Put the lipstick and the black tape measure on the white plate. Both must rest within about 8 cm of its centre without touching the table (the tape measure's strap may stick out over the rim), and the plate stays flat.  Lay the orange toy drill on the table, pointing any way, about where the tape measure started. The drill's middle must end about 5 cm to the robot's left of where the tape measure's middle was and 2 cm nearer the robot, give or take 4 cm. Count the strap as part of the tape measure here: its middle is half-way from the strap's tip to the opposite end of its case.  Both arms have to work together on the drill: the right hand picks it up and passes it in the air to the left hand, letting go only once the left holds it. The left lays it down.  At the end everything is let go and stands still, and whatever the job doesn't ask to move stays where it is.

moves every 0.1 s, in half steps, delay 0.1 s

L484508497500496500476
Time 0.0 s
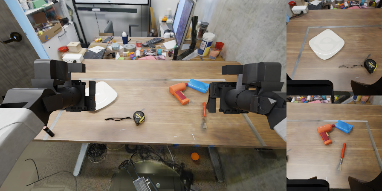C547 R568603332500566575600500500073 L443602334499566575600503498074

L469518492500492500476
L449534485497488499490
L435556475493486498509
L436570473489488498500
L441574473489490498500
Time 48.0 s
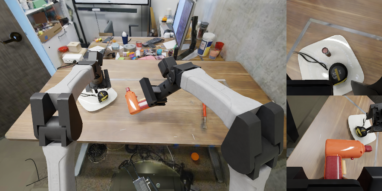C547 R507622353436576509467462586037 L437633386477579557595505532075

L591392453506510470500
L581392470513508472500
L580390468513506472500
L581392459510506471500
L588392450507508467500
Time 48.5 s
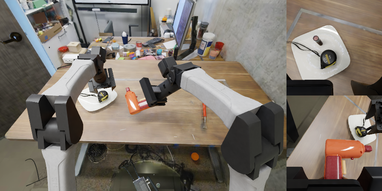C547 R507622353436576509467462586037 L448627378488585551596497528075

L580398462510508471500
L581396459510506471500
L582398452508506469500
L588396444504508466500
L578402456508506471500
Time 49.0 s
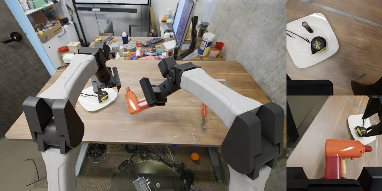C547 R507622353436576509467462586037 L459620369500590544596488525075

L578404456508506471500
L574410453507504472500
L572414452505504473500
L567416458507504474500
L559418463508504476500
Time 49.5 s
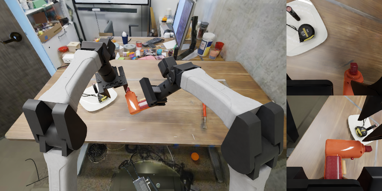C547 R507622353436576509467462586037 L469615362511592538595479523075

L549422467509502478500
L544434475508502482500
L539444479507500485500
L539450483505500485500
L537460484503500486500
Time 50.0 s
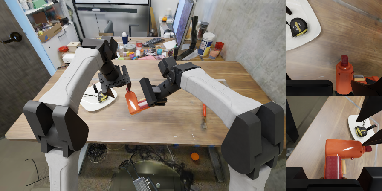C547 R507622353436576509467462586037 L474611359517592535594474522075

L536470489502500489500
L536484489498500490500
L533484490500500489500
L529486491500500489500
L524484491501500491500
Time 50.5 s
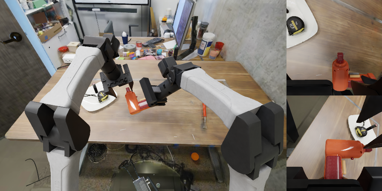C547 R507622353436576509467462586037 L476609358519592535594472522075

L522484490501500491500
L522484490501500491500
L522484490501500491500
L522484490501500491500
L522484490501500491500
L520486490502500493500
L514486493
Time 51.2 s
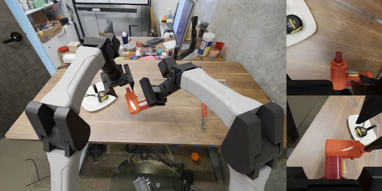C547 R507622353436576509467462586037 L478609358521591535593470522075

L506488493
L500488494
L500488494
L500488494
L498488494
L498488494
L498488494
L498488494
L498488494
L498488494
L498488494
L499488496
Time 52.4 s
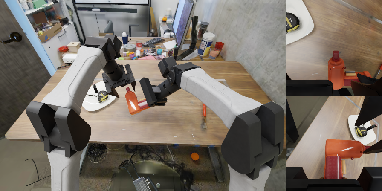C547 R507622353436576509467462586037 L479609358522591534593469522075

L499488496
L499490498
L500496500
hold
hold
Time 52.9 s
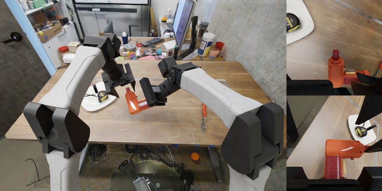C547 R507622353436576509467462586037 L479608357522591535592469522075

L505512507
L507528514
L513542517
L514544514497500503500
L514540514
L511542513
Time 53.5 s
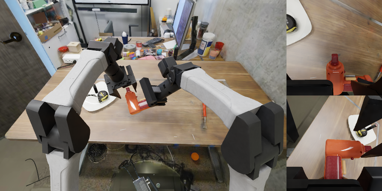C547 R507622353436576509467462586037 L481612360523590537592467521075

L504544511496500506500
L502546510494500507500
L502542510496500506500
L502544512496500506500
L501548508494500507500
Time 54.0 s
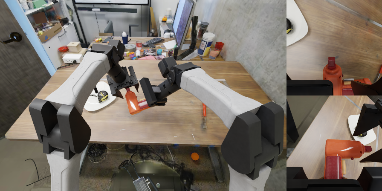C547 R507622353436576509467462586037 L483615362524589539592466520075

L502546510494500507500
L501546508494498507500
L499542509494498507500
L498540505492498507500
L496536506492498507500
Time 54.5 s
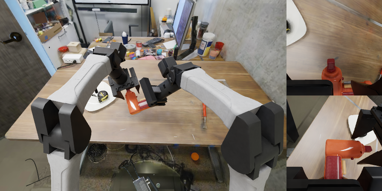C547 R507622353436576509467462586037 L484617363524589539592466519075

L496536506492498507500
L496536506492498507500
L496536506492498507500
L496536506492500507500
L496530506494500507500
L498516507
L498502507
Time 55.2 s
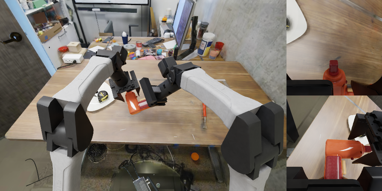C547 R507622353436576509467462586037 L483621362523591535593469521075

L500500506
L500500506
L500500506
L500500506
L498500507
L500500506
L500500504
hold
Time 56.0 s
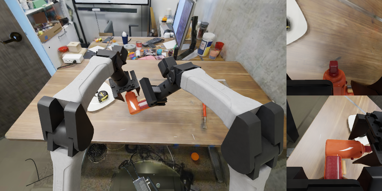C547 R507622353436576509467462586037 L484621363522591536593469521075

hold
hold
hold
hold
hold
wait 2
